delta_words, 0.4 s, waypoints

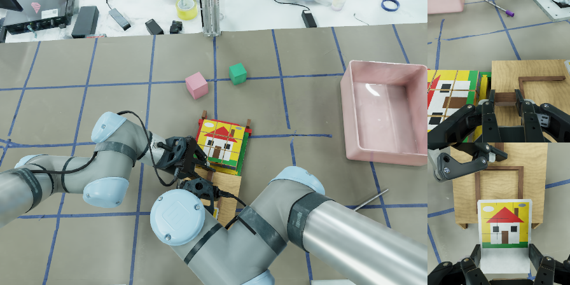R -67 684 57, 0 100 0, 98 0 -20, 75. L -42 715 218, 69 71 -14, -21 1 -98, 33. Camera 801, -4 91 41, 100 4 0

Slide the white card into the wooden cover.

R left 9 down 6 near 9 cw 1 close 40 L up 1 tipaway 0 close 33
